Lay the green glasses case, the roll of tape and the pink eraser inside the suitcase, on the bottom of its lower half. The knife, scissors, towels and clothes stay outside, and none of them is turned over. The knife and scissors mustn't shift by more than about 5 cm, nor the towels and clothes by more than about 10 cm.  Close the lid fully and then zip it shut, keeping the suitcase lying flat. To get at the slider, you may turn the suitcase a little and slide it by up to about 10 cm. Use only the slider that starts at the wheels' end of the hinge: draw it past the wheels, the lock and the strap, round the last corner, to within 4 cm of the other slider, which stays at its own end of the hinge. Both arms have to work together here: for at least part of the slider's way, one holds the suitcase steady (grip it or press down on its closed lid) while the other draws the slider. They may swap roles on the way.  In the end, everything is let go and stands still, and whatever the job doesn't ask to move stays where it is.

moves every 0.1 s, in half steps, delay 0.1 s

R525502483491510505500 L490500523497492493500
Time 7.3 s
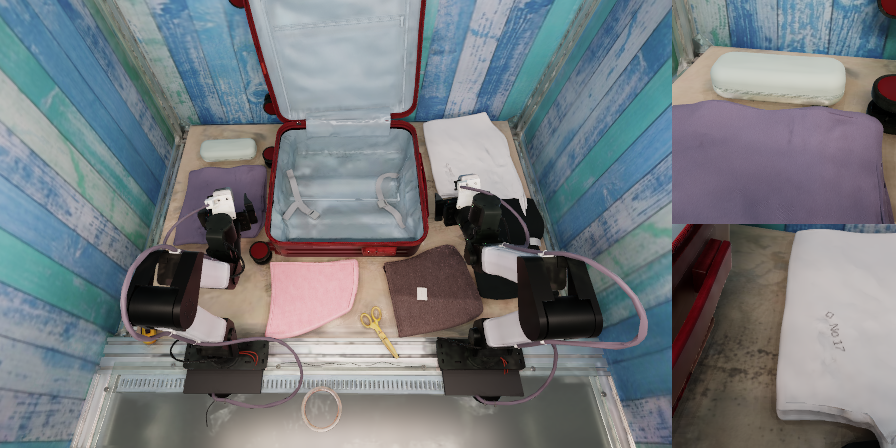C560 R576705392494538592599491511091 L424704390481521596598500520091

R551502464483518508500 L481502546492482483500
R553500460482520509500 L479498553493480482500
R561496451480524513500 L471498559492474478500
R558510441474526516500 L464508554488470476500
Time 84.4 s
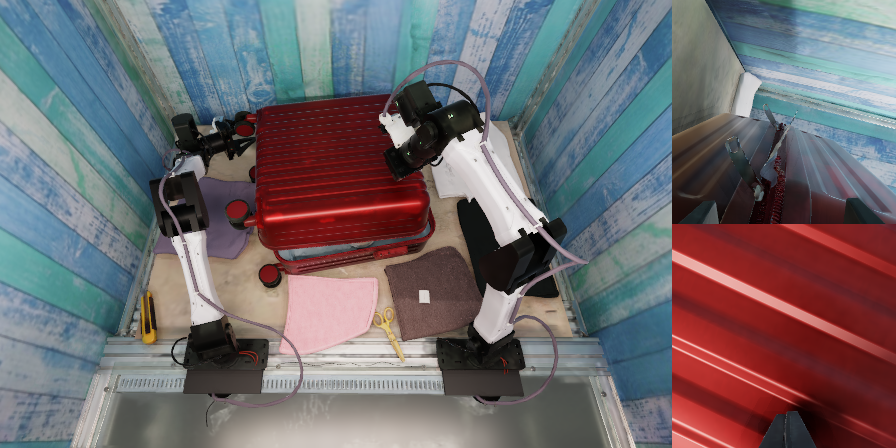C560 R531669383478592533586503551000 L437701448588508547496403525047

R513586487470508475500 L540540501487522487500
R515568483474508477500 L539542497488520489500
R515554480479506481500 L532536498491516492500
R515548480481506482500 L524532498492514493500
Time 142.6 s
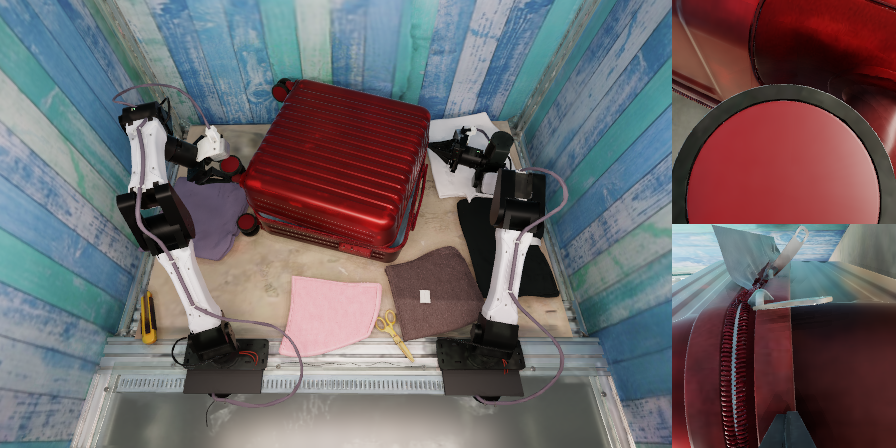C560 R565706435408501539499600495000 L429688399567573513510508401054

R493504498 L505498493
R493504498 L505498493
R493504498 L505498493
R494504499 L502498493
R494504499 L502498493
R494504499 L501498492
R494504499 L501500492
R494504499 L501500492
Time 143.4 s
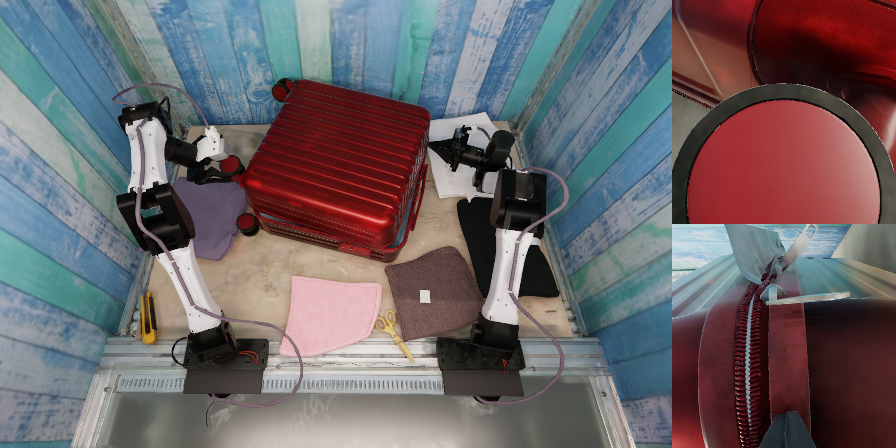C560 R565705435408501539499600495000 L429688399567573513509509401054

R494504499 L501498492
R494504499 L501500492
R496504501 L501500492
R496504501 L501500492
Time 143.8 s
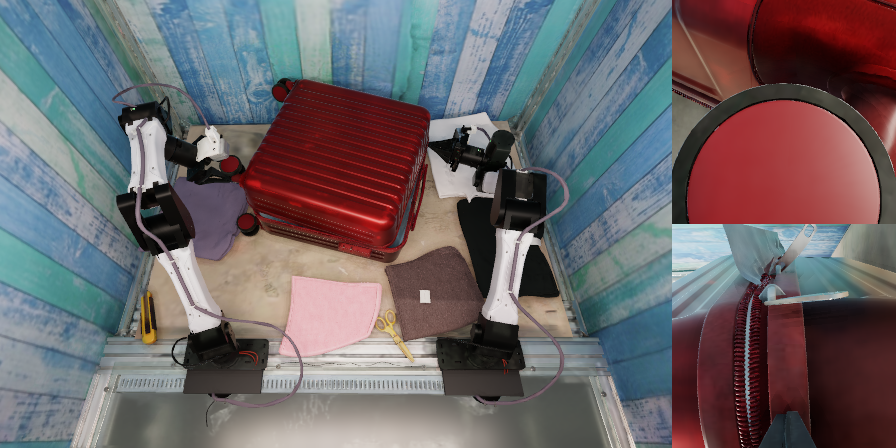C560 R565705435408501538498600494000 L429688399566574513509509401054

R496504501 L501500492
R496504501 L501500492
R497502500 L502498493
R500504500510500497500 L502500493
R504504499518500493500 L501498492
R509504498525500490500 L501498492
R512504498531500488500 L501500492
R519506498542500485500 L502500493
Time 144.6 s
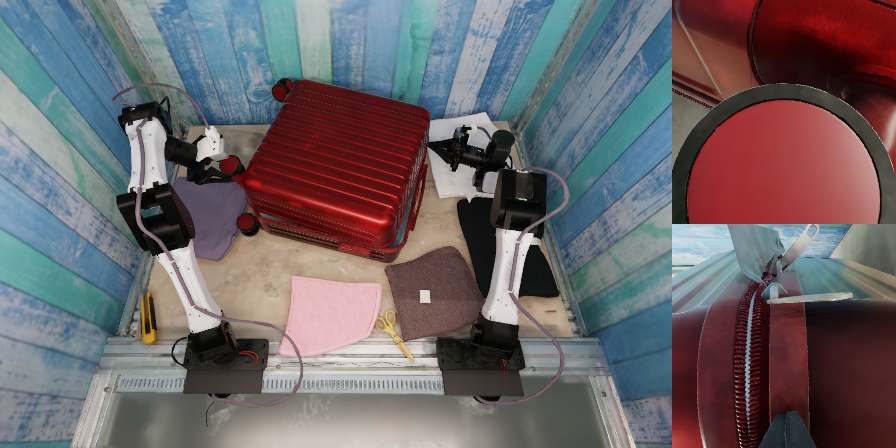C560 R565705435408501538501600500000 L429688399566574513509509401054

R524506498549500481500 L504500492
R531508503555500479500 L502500493
R537510511559504478500 L502500493
R543512522562506478500 L502498493
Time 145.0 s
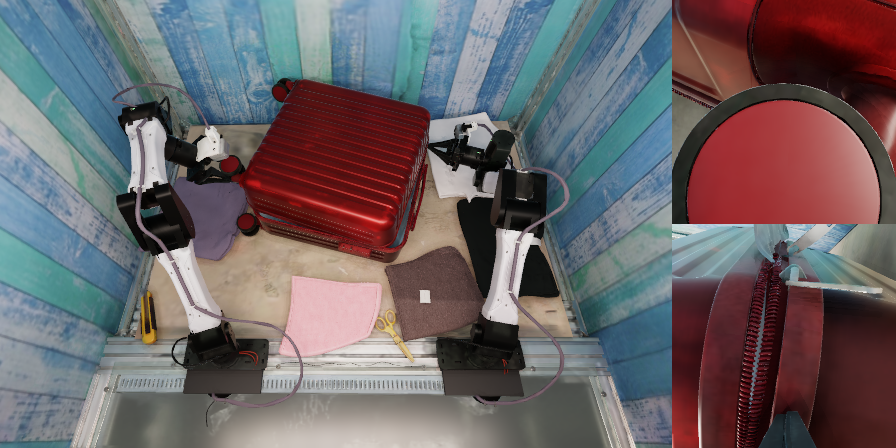C560 R564705433406501534508598519000 L429688399566574513509509401054

R547520526562508478500 L501500492
R545532530561510477500 L504500492
R545546530558510479500 L504498492
R546554532553512480500 L502500493
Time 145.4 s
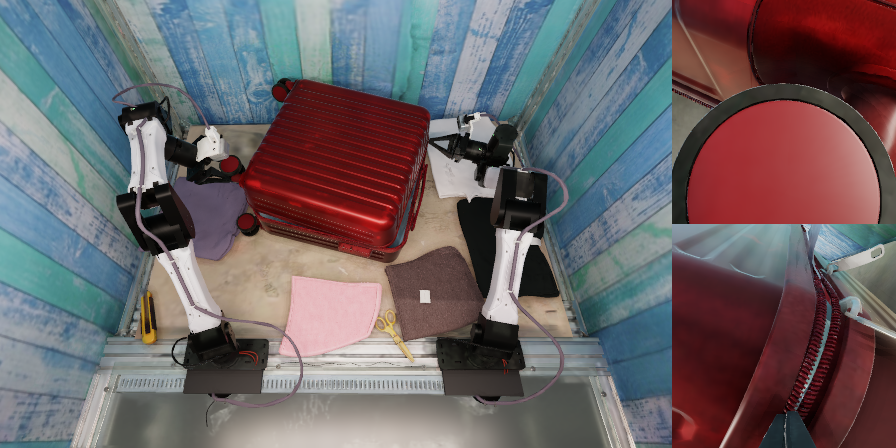C560 R565701435405500532516586548000 L429688399566574513509510401054

R549558535552512481500 L504500492
R549558532552512481500 L504498492
R550554534552512481500 L501500492
R549552532550512483500 L501500492
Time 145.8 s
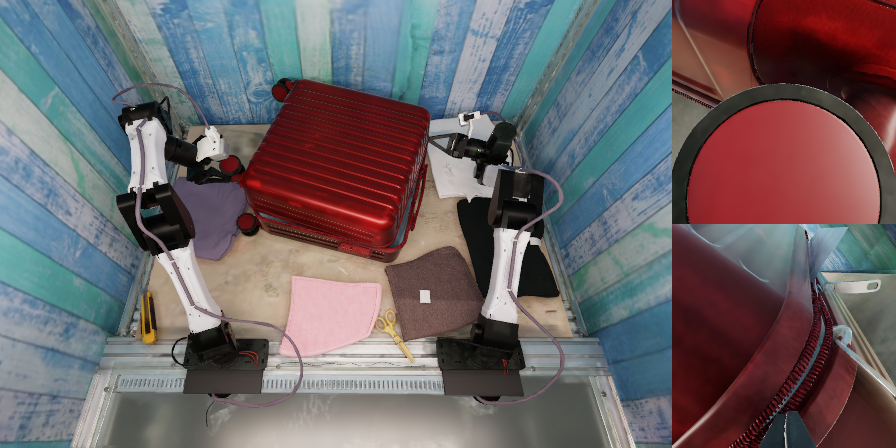C560 R565703437405500530522567571000 L429688399566574513509510401054

R548552534550512483500 L504500492
R546552532549514484500 L502500493
R545554530549514484500 L502500493
R541554529549512484500 L501500492
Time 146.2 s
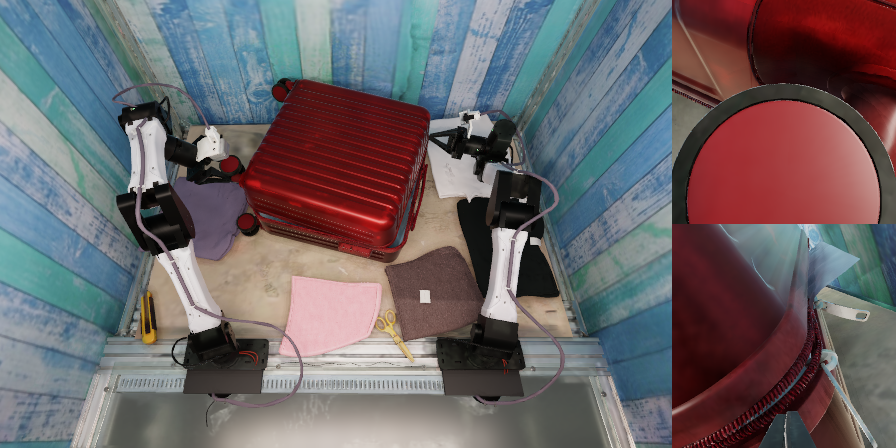C560 R566703440404500529526543587000 L429688399566574513509510401054

R540554527549512484500 L504500492
R534552524549512484500 L502500493
R530554522547512485500 L502500493
R532552521532512489500 L504500492
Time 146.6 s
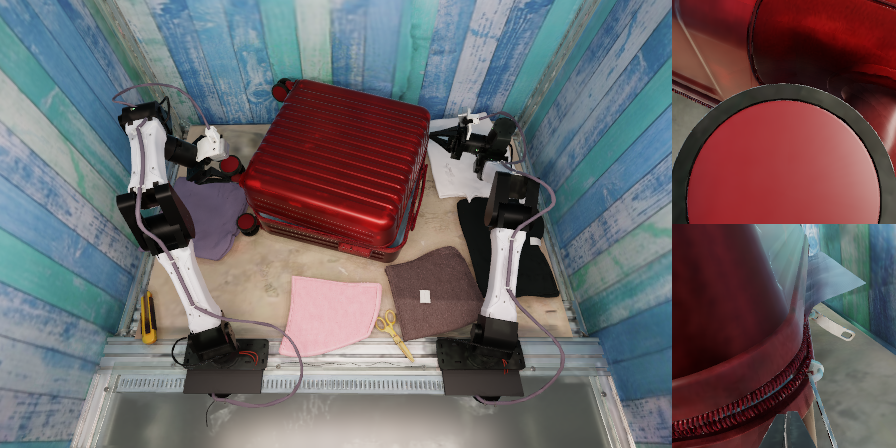C560 R566703442404500528528515595000 L429688399566574513509510401054

R533554519516512495500 L504500492
R535554518504512499500 L501498492
R535552518497512500500 L502500493
R537552517496514501500 L502498493
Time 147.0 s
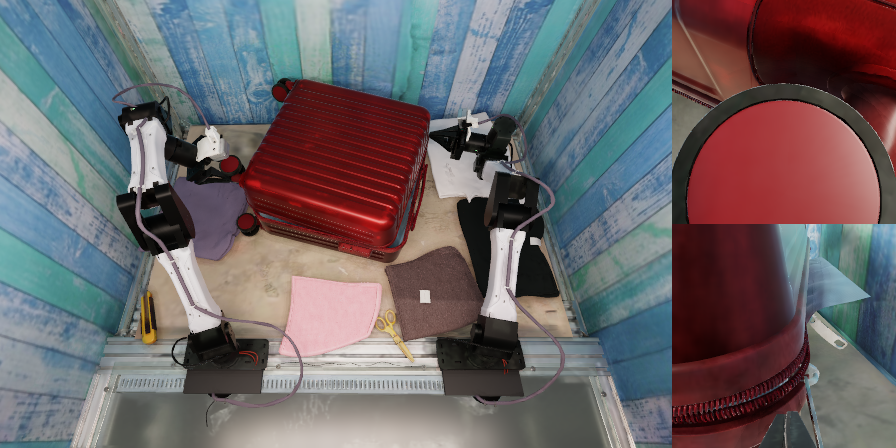C560 R566704442404500528528501596000 L429688399566574513509510401054

R537552517494514502500 L502500493
R530544515494512502500 L502500493
R526534513494510502500 L504498492
R522510511498510501500 L504498492
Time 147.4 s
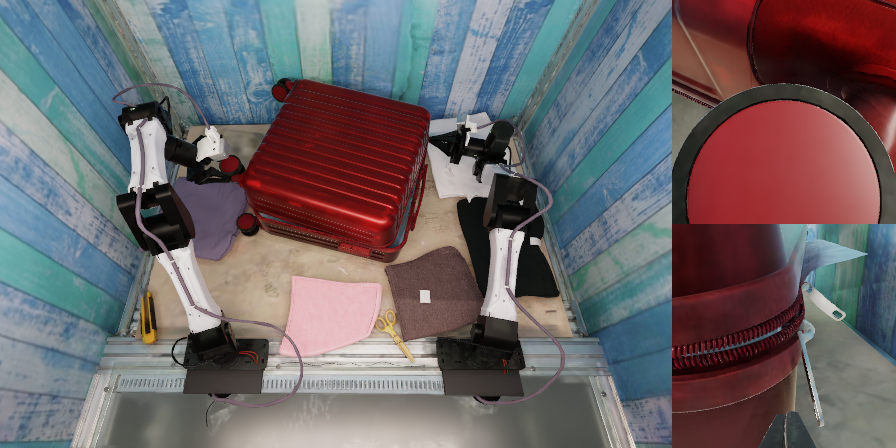C560 R568710442404501529529504596000 L429688399566574513509510401054

R512490511503508500500 L501498492
R502486509 L501500492
R498486504 L504500492
R497490503 L504500492
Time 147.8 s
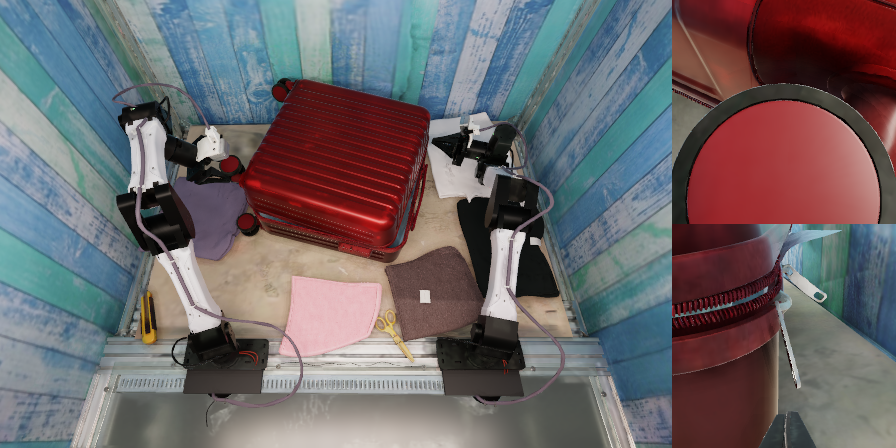C560 R570712444405500533533505594000 L429688399566574513509510401054

R497490500 L501500492
R497492500 L501500492
R496492498 L504498492
R496494498 L504500492
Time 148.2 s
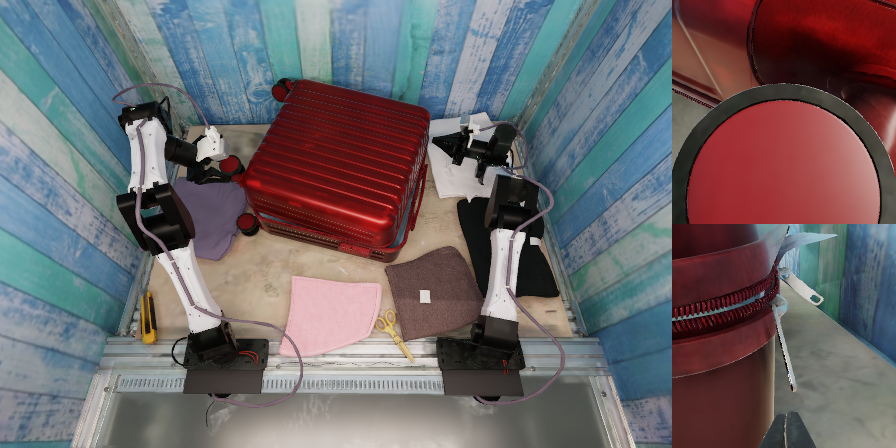C560 R570711444406500533533504594000 L429688399566574513509510401054

R497494500 L502498493
R499494498 L502500493
R499494498 L502500493
R499494498 L502500493
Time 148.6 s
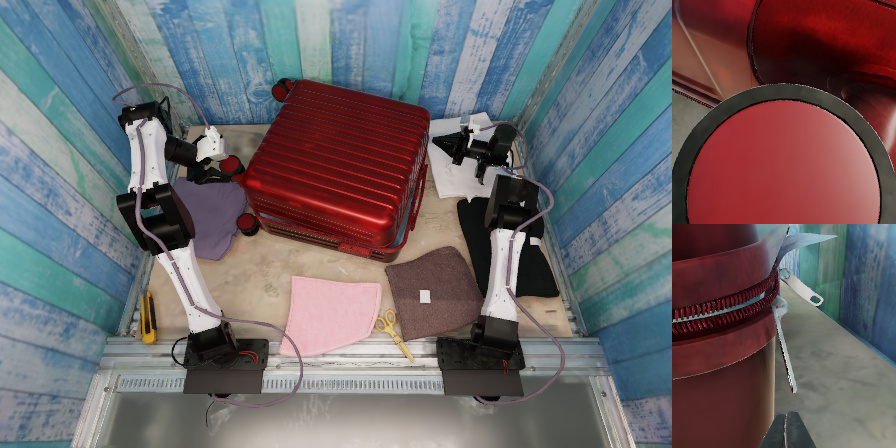C560 R570711444406500533533504594000 L429688399566574513509510401054

R499496498 L504498492
R499496498 L504500492
R500496500 L502500493
R500496500 L501500492
R494494505 L502500493
R488492510 L502500493
R484492513 L502498493
R480496516 L502498493
R473504514 L502500493
R469510512 L501500492
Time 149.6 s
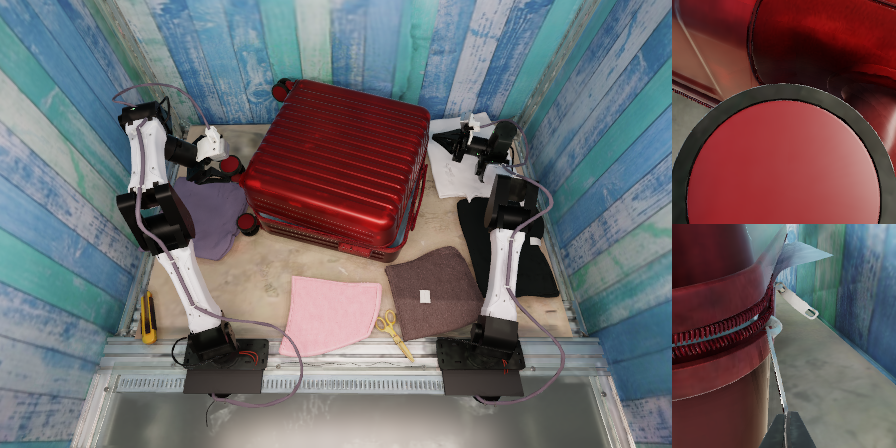C560 R569708445406500533533502594000 L429688399566574513509510401054

R469516512493498501500 L501498492
R470516514 L502498493
R471516515497498500500 L504498492
R470526514 L502500493
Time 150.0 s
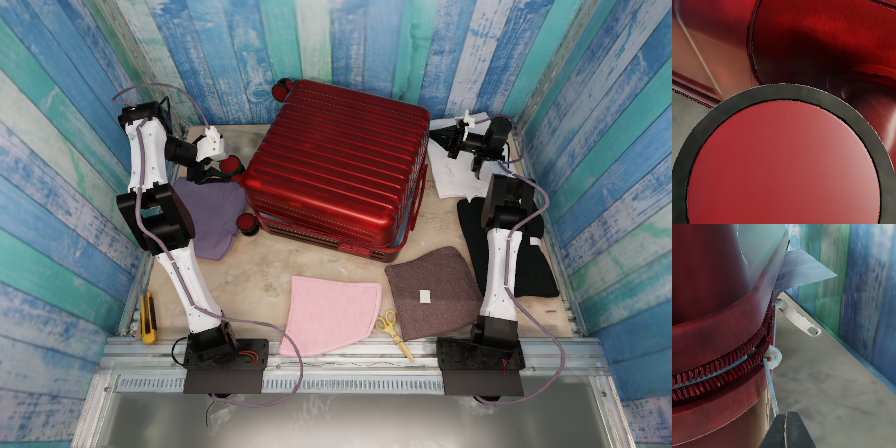C560 R566706447405500532532502595000 L429688399566574513509510401054

R468534515494496499500 L501500492
R468544515491496502500 L502498493
R468552515490496500500 L504500492
R467560514487496503500 L502500493
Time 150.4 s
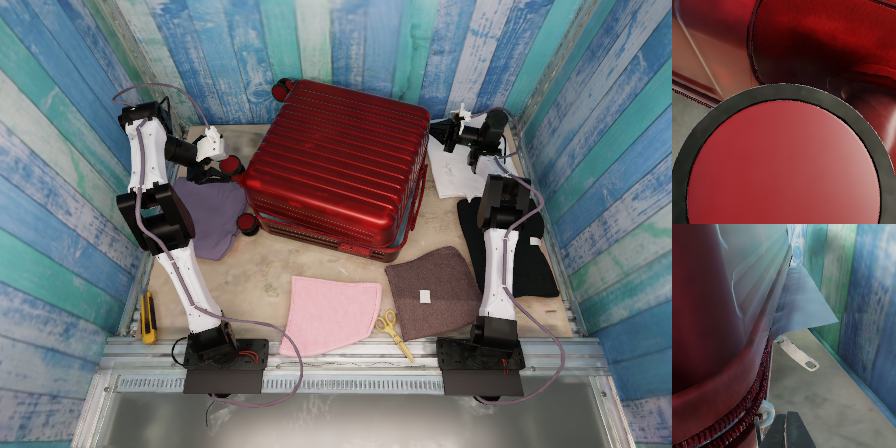C560 R562702449405499530530498595000 L429688399566574513509510401054

R467560514484496503500 L501498492
R468556515486498501500 L504500492
R470554511484498503500 L504500492
R470556511484498503500 L502500493
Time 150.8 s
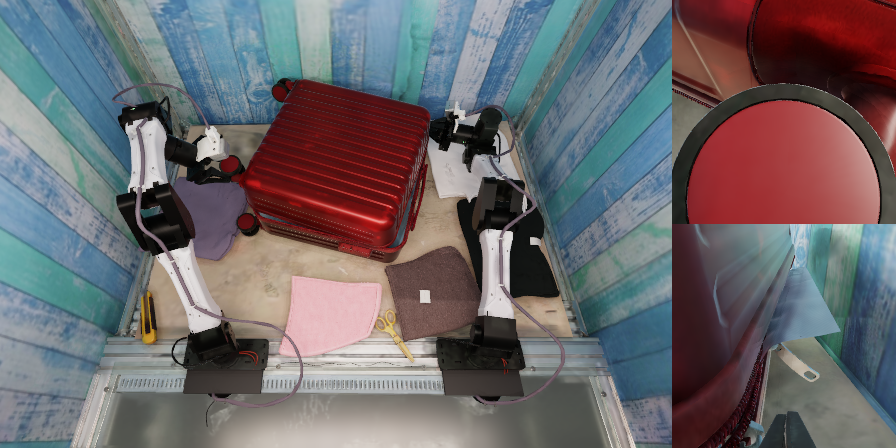C560 R558703451404499528528497596000 L429688399566574513509510401054

R472560510486498501500 L502500493
R472562510483498501500 L504498492
R471562508483498501500 L502500493
R467564506486498501500 L501500492
